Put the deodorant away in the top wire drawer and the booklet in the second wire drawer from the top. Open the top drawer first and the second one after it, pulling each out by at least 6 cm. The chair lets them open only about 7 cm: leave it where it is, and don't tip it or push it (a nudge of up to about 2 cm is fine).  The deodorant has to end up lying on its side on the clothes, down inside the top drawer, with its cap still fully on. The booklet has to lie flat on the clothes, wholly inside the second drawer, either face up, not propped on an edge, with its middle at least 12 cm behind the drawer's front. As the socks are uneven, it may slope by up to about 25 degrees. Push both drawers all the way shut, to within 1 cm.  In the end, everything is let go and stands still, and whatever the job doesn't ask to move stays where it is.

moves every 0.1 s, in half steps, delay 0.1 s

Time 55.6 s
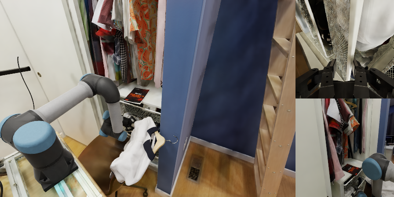C534 R476730478577561518535435568032

R490502478
R490502478
R493502481
R492502483
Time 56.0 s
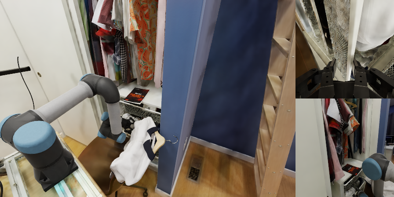C534 R474730474577561519535435568032

R494502486
R496502486
R495502488
R495502488
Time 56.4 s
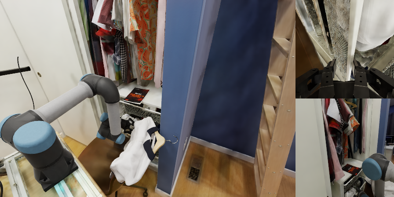C534 R473730472577561519535435568032

R495502488
R497502489
R496502491
R496502491
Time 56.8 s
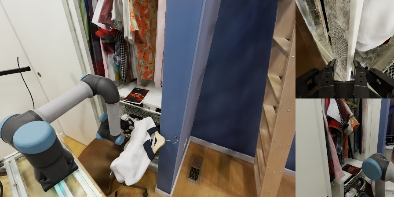C534 R472730471577561519535435568032

R496502491
R498502491
R498502493
R498502493
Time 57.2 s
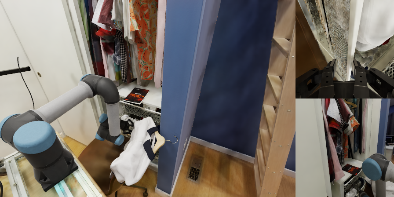C534 R471730470577561519535435568032

R498502491
R498502491
R498502491
R498502491
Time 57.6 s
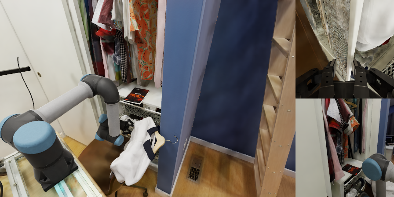C534 R471730469577561519535435568032

R498502491
R498502493
R498502493
R500502494
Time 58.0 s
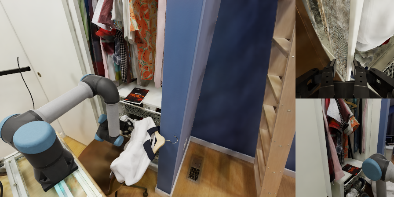C534 R471730468577561519535435568032

R499502496
R501502496
R501502496
R501502496
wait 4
R495466494502498499500
R489430488505498497500
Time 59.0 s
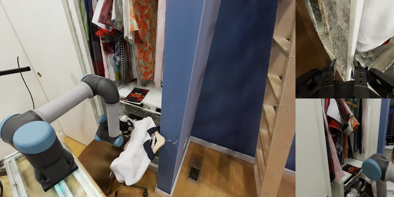C534 R470730467577561519535435568032

R480402490516496494500
R478398496526494491500
R472398504535490487500
R469398508537490486500
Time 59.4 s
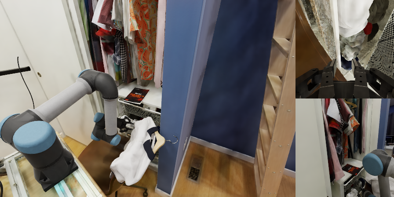C534 R467715465578556527531427562032

R464400510538490484500
R464400508540490484500
R464400508540490484500
R464398508540490484500
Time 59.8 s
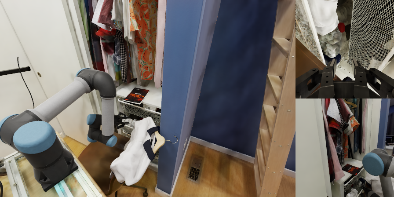C534 R461698465581540543520413544032

R464398510540490484500
R464398508540488484500
R471398514539490486500
R477398521537490486500
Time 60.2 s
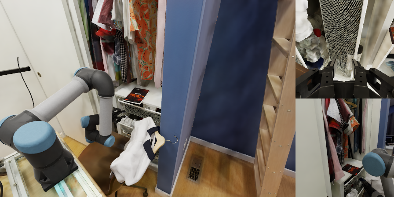C534 R455681466581521555509403523032

R490396535535490487500
R498396543533490487500
R503428534523494492500
R501464517512498495500
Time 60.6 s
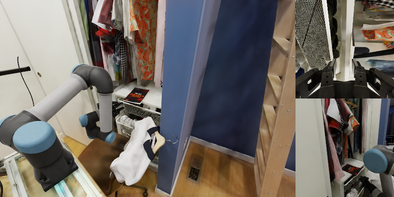C534 R453664471578503562501400504032

R499490504
R499492504
R499492504
R499492504
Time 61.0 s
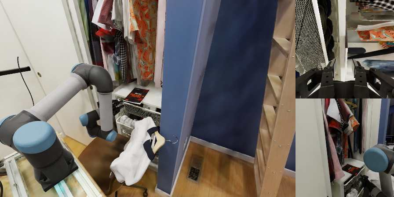C534 R453662472578501563500400501032

R499494502
R499496502
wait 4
R507500510
R513498520
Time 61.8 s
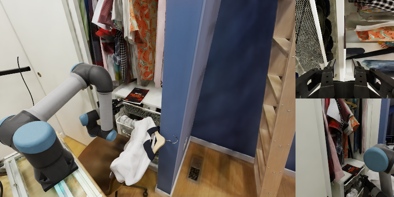C534 R453662472578500563500400500032

R516498525
R514498523
R515500521
R515500521
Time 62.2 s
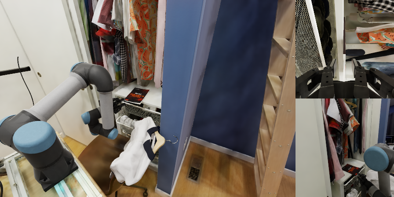C534 R455661476578500563500400500032

R514500517
R513500514
R513500514
R513500514
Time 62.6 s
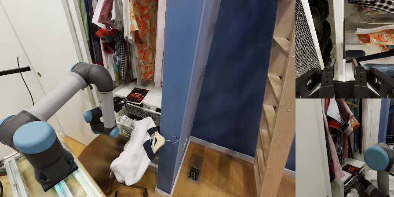C534 R457661479578500563500400500032

R513500512
R512500510
R508500507
R509502505
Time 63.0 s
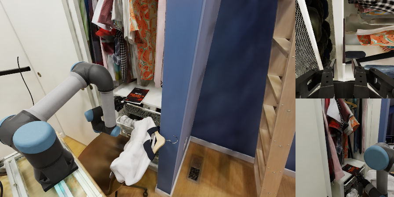C534 R458661482578500563500400500032

R509502505
R511502505
R510502503
R508502500499500502468
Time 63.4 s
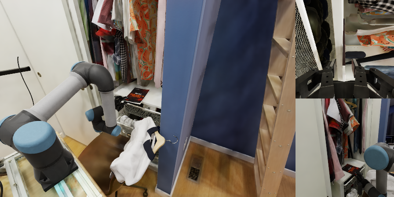C534 R459661483578500563500400500032

R506502500500500500468
R504502499500500500469
R502502499500500500484
R503504497499500502493
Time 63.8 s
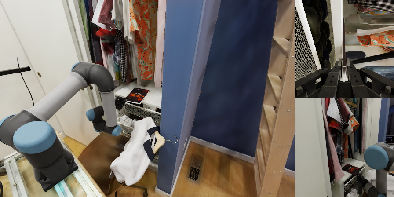C534 R459661483577500563500400500007

R502502499500500500493
R502500499498500499493
hold
hold
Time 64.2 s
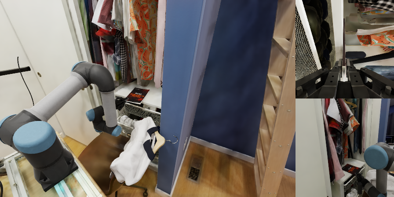C534 R460661483577500563500400500007

hold
hold
R497488495
R495476490
R495478490
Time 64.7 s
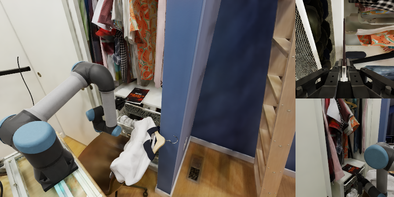C534 R460660482577500563500400501007

R497490495
hold
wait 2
R499496489
R497494476499502502493
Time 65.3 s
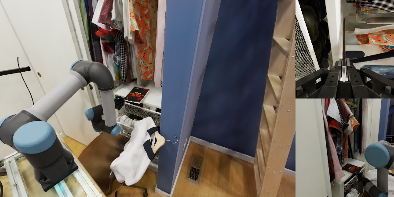C534 R459658481577500563500400501007

R497492468
R495492467499504502493
R497490468
R497490468498504501493
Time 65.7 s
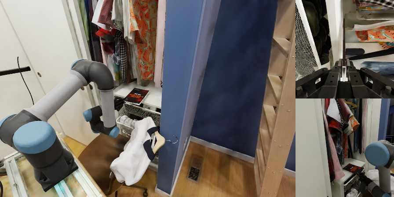C534 R458657476578502562501400501007

R496490470
R496490470
R496490470499502502493
R497490468
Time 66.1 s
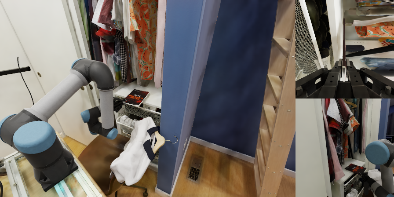C534 R458656470579503561502400503007

R495490467498504501493
R495492467
R497492468
R497492468499502502493
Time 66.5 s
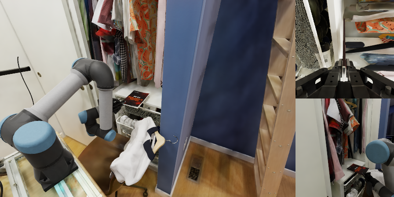C534 R457655464580504559503400504007

R497492468
R494492469498504501493
R496492470
R495492467498502501493
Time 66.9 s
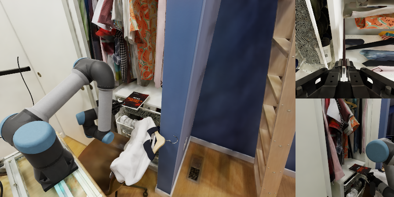C534 R457654459581506558504400505007

R495492467
R495494467497502503493
R497492468
R497494468499504502493
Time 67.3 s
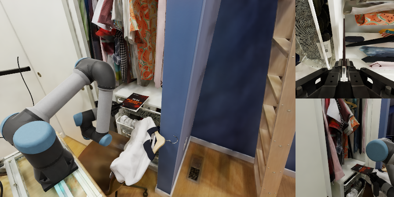C534 R456653453582507557505400506007

R497492468499504502493
R495494467
R493496467
R495496467498502501493
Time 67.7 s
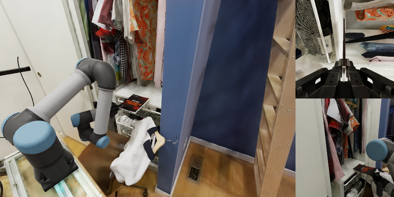C534 R455651447583508555506400506007

R495498467
R494498465495504503493
R493498467
R493498467
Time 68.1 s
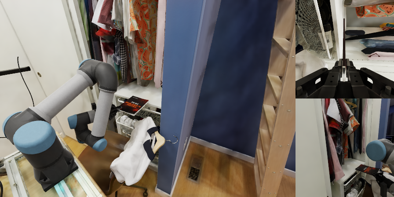C534 R454650441584510554507401508007

R495498474498502501493
R489510486495502503493
R485522500494502505493
R481528507494500505493
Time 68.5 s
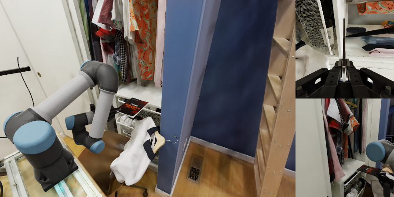C534 R453651437584512552508401510007

R481528507495500503493
R483526508495498503493
R482526511
R483526514495498503493
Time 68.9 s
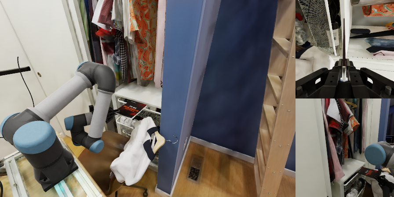C534 R450655438584515552510401512007

R482528518
R485530516495500503493
R484530518495500503493
R483530516494500505493
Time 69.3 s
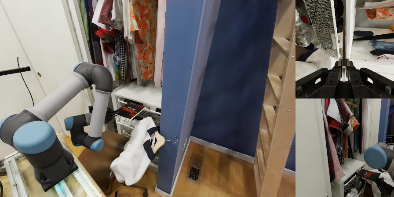C534 R448660441584517552511402515007

R485524515
R485526515497498503493
R485526516
R483530516495498503493
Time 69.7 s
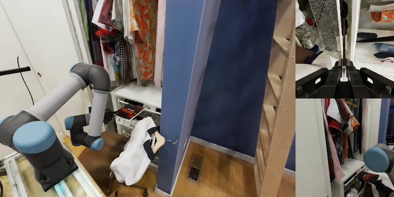C534 R445664444583520552513402517007

R485530516
R485530516495500503493
R485530516495500503493
R486526513
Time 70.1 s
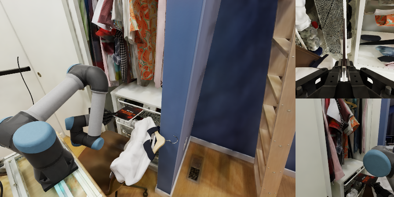C534 R443669446583522551514403519007

R488528511
R488530511498498501493
R488534511
R488534511
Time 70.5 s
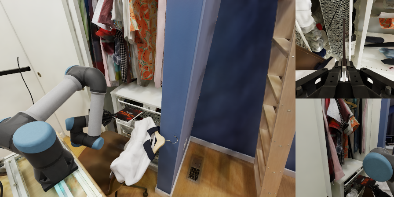C534 R441674448582524551515403521007

R488534511498500501493
R488534511
R489528509
R491528510498500501493
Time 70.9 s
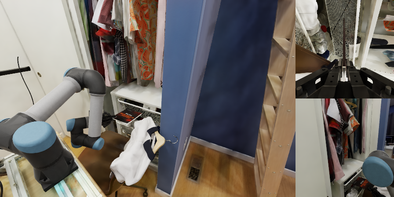C534 R440679450582525551516404522007

R491530510
R491536510497500503493
R489536509
R489534509
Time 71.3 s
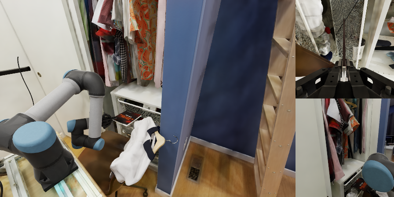C534 R439684452582527550517404523007

R491534510498500501493
R491530508
R493530508
R493530510
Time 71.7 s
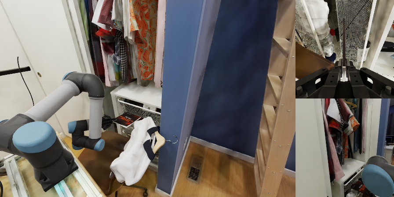C534 R438689453582528550518405524007

R494534513
R494534515498500501493
R494534515
R494532513
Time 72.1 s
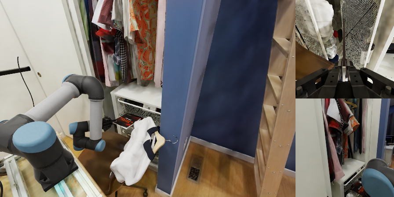C534 R437695456582528550518405525007

R499528516
R504524522
R507522527502502501493
R507522525
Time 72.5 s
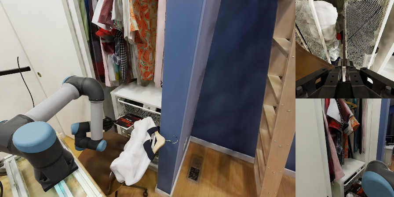C534 R437699459582529549518405525007

R507522525
R505518518
R509516519501500498493
R513516520
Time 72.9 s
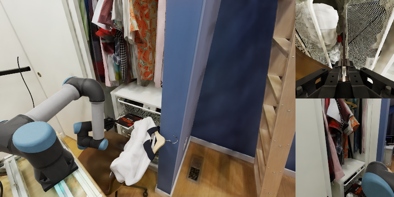C534 R439702463582528549518405524007

R516516525
R516516525500502500493
R516516525
R513516520
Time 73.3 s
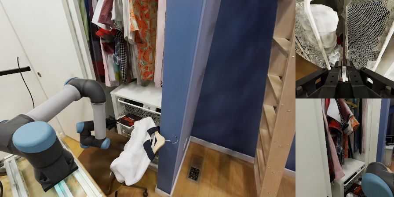C534 R441704468583527549518404523007

R515514519501500498493
R519512520
R523512521
R523512521
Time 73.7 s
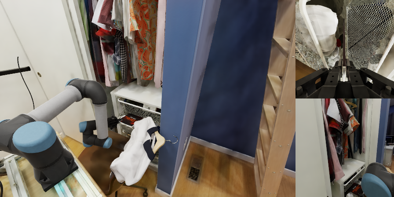C534 R445706472583526549517404522007

R521514521
R517512520
R518512518
R522512519
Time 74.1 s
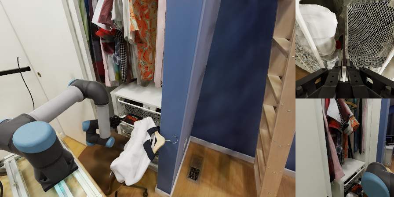C534 R448707476583526549517404522007

R524512519500500500493
R523512521
R523512521
R522512519
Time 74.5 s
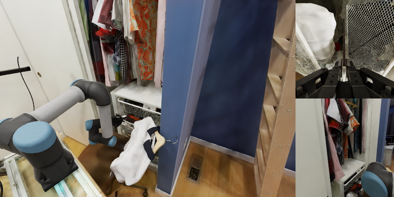C534 R452709479583526549517404522007

R522512517
R522512517
R526512518500500500493
R526512518
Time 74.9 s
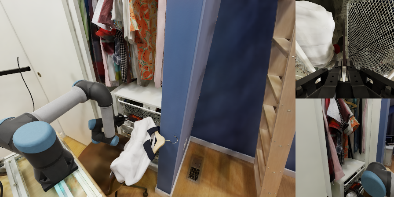C534 R456710483583526549517404522007

R526512518
R518510511
R519508506500504500493
R524508503498506499493
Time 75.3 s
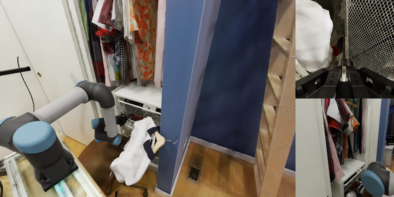C534 R461711485584525549517404521007

R532510503498508499493
R532510503498508499493
R525508501498506499493
R525506499498506499493
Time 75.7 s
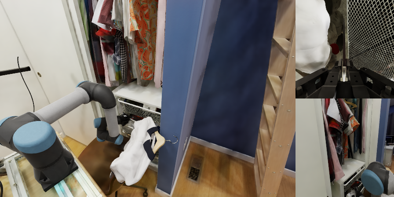C534 R466712486586525545517404521007

R526506495498508499493
R531506494498510499493
R529508494498510499493
R526508495498508499493
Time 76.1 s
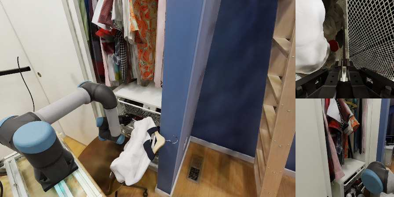C534 R471713486588525540518404521007

R524506497498506499493
R521506498498506499493
R520506497498506499493
R518506497498506499493
